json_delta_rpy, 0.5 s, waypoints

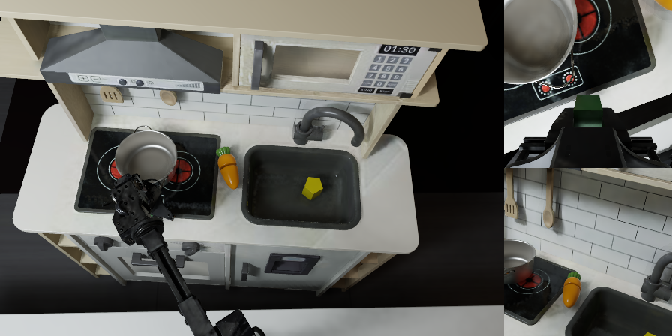R 276 144 64, 17 -8 -98, -40 -92 1, 25. Camera 0 0 843, 43 -5 -90, 0 -100 5

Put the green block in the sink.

{"arm": {"position": {"x": 56.8, "y": -199.4, "z": 22.8}, "rotation": {"roll": -0.5, "pitch": -0.5, "yaw": 10.3}, "grip": 0.00}}
